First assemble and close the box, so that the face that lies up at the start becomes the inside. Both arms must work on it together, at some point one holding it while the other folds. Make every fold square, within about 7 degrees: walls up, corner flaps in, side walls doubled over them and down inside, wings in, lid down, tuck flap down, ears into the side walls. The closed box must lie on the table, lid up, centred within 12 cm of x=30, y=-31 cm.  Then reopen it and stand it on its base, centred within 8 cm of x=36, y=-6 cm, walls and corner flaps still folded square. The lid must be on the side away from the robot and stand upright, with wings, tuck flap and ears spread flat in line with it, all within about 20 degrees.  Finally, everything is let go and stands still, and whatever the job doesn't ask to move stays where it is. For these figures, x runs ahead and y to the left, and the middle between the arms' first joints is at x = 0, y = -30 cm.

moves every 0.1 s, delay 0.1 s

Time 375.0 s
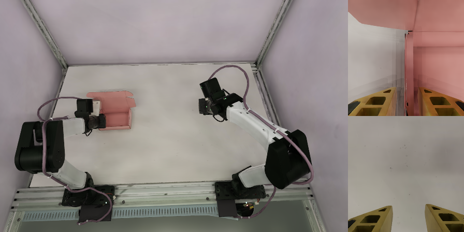C558 R533687377497582557600500506029 L406719377496582557600501506018

hold
L500499501500500501510
L500499501500500501510
L500499501500500500505
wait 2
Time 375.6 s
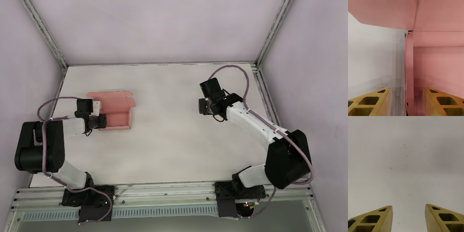C558 R533687377497582557600500506029 L406719377496582557600501506027

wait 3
L500488498
L500477495
L500466491
L500459491
L502470490499507504500
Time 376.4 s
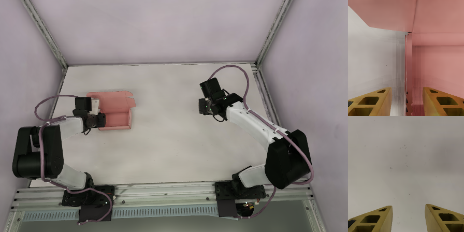C558 R533687377497582557600500506029 L406713376496582557600501506027

L504485488494513507500
L506497486490518508500
L508498486489521509500
L510497487490524508500
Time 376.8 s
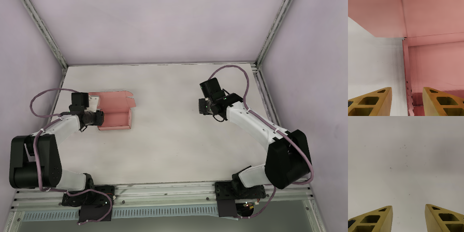C558 R533687377497582557600500506029 L406707374497584554600507495027

L510498488490525508500
L511500487490526508500
L511502487489526507500
L512503486489526507500
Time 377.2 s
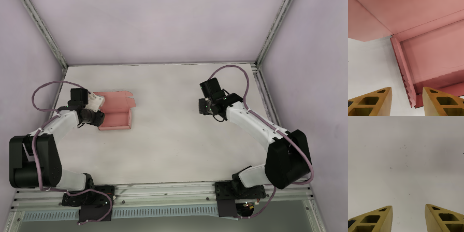C558 R533687377497582557600500506029 L408705372501588548595514472027

L513504486489526506500
L514504487490527505500
L515505487490528504500
L516506488490528504500
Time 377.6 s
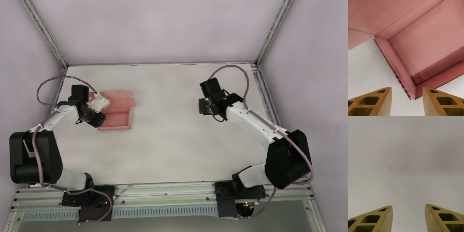C558 R533687377497582557600500506029 L409704370505592539584518449027

L517506488490528503500
L517506488490528502500
L516506488490528502500
L515507488490528501500
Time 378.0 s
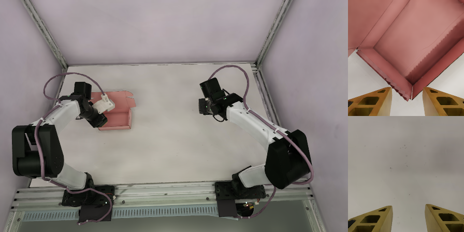C558 R533687377497582557600500506029 L412705369509595530568517428027

L516508488490528501500
L516508488490528500500
L516508487490529499500
L516508487490529498500
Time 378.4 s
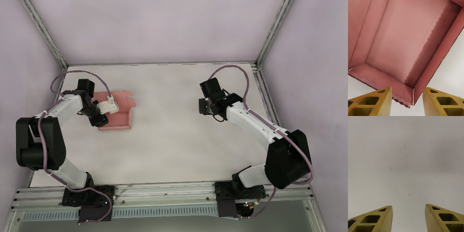C558 R533687377497582557600500506029 L415706370513597522546514412027

L516508486490528498500
L514506486491521497500
L514506485491521497500
L514506485491522496500
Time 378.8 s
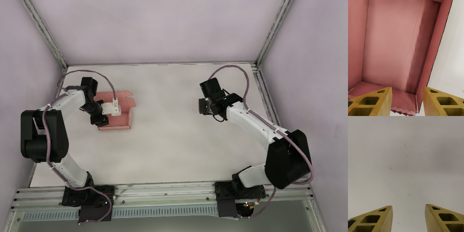C558 R533687377497582557600500506029 L417708370516598513524509403027

L513506485491518496500
L511505485492512497500
L508503484493507497500
L508502486494504497500
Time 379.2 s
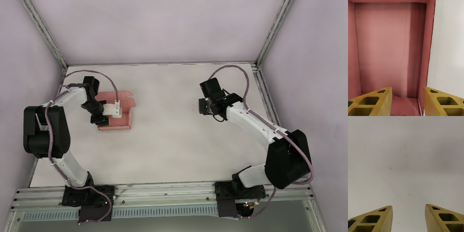C558 R533687377497582557600500506029 L418709369518598508510506401027

L507502487494503497500
L507502488494502497500
L506502489495501498500
L504502492496501498500
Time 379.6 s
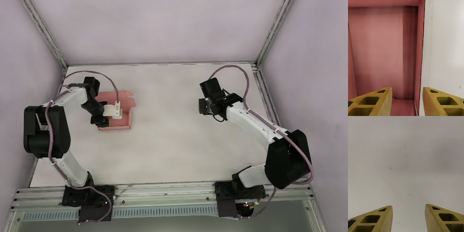C558 R533687377497582557600500506029 L419709368520598505507504400027

L502501495
L500501497
hold
hold
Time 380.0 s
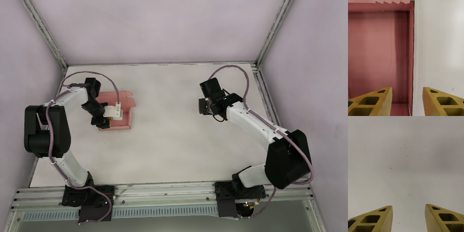C558 R533687377497582557600500506029 L421709366521598502506501400027

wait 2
L498498501501499493500
L498496500501499486500
L497496500501499481500
L496497498501500478500
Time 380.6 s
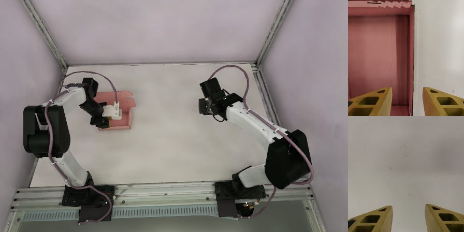C558 R533687377497582557600500506029 L420708366528596503507501400027

L500500496500501476500
L503503495500502475500
L504505495500502475500
L505505495501501474500
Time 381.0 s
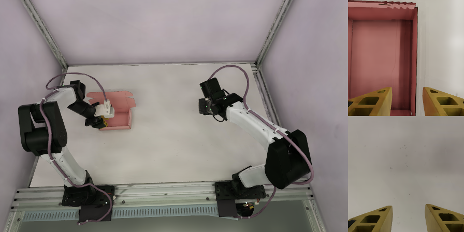C558 R533687377497582557600500506029 L418709367548588505508501400027

L506508494501501481500
L506510494500501487500
L507513493500501493500
L504514495500500495500
